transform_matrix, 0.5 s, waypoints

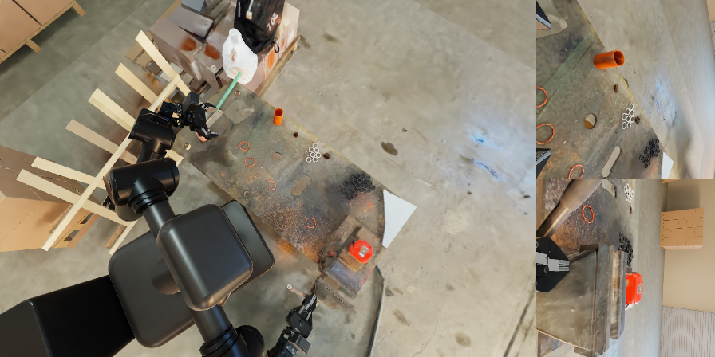R 209 -335 153, 89 31 -32, 33 -94 1, 0. L 257 428 236, 76 -31 -58, -38 -92 -1, 107. Camera 205 -24 1034, 12 19 -98, 85 -52 0
right matrix: 0.301 0.329 0.895 0.209 0.111 -0.944 0.310 -0.335 0.947 0.006 -0.321 0.153; gripper: 0.000
left matrix: 0.530 -0.384 0.756 0.257 -0.226 -0.923 -0.311 0.428 0.817 -0.006 -0.576 0.236; gripper: 0.107

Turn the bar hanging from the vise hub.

right matrix: 0.329 0.317 0.890 0.191 0.104 -0.949 0.299 -0.304 0.939 -0.006 -0.345 0.082
